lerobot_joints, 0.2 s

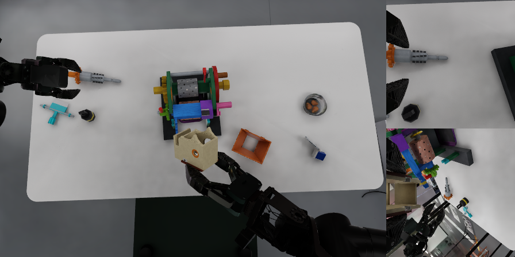R joints -49 -74 96 -149 94 14 29, 317 -8 236, 59 71 -39, -43 68 59, 64. L joints -63 58 -66 -73 -1 -1 -65, 566 341 126, 23 -30 -93, -95 14 -28, 51. Camera 284 -8 867, 17 1 -99, -3 -100 -1
{"right_j1.pos": -49.5, "right_j2.pos": -73.7, "right_j3.pos": 95.8, "right_j4.pos": -149.2, "right_j5.pos": 94.0, "right_j6.pos": 13.6, "right_j7.pos": 28.5, "right_grip.pos": 68, "left_j1.pos": -62.7, "left_j2.pos": 57.6, "left_j3.pos": -65.5, "left_j4.pos": -73.1, "left_j5.pos": -1.1, "left_j6.pos": -1.5, "left_j7.pos": -64.9, "left_grip.pos": 54}

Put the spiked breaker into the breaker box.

{"right_j1.pos": -48.5, "right_j2.pos": -73.3, "right_j3.pos": 94.4, "right_j4.pos": -150.4, "right_j5.pos": 87.8, "right_j6.pos": 18.4, "right_j7.pos": 28.2, "right_grip.pos": 54, "left_j1.pos": -62.2, "left_j2.pos": 58.7, "left_j3.pos": -67.0, "left_j4.pos": -74.7, "left_j5.pos": -7.0, "left_j6.pos": 1.6, "left_j7.pos": -60.2, "left_grip.pos": 55}
